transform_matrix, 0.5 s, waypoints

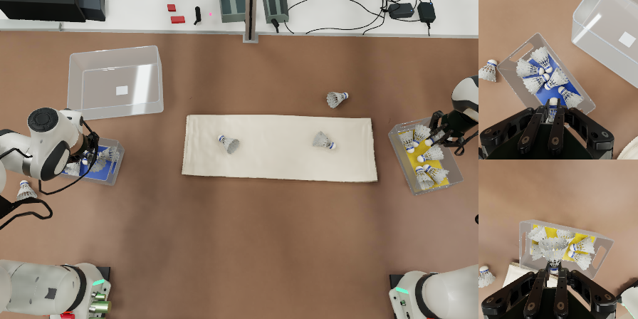R 482 -608 125, -13 22 -97, -88 -48 1, 21. L 423 546 106, 8 8 -99, 70 -71 0, 20. Camera 11 14 1241, 33 2 -94, 2 -100 -1
right matrix: 0.463 -0.876 -0.134 0.482 -0.848 -0.482 0.221 -0.608 -0.258 0.012 -0.966 0.125; gripper: 0.021
left matrix: 0.709 0.700 0.081 0.423 0.695 -0.714 0.084 0.546 0.117 -0.003 -0.993 0.106; gripper: 0.020

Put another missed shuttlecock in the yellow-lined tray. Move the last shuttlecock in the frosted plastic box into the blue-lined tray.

right matrix: 0.461 -0.878 -0.127 0.479 -0.848 -0.478 0.227 -0.607 -0.260 0.003 -0.966 0.126; gripper: 0.000
left matrix: 0.714 0.695 0.086 0.419 0.690 -0.719 0.088 0.545 0.123 -0.003 -0.992 0.108; gripper: 0.000
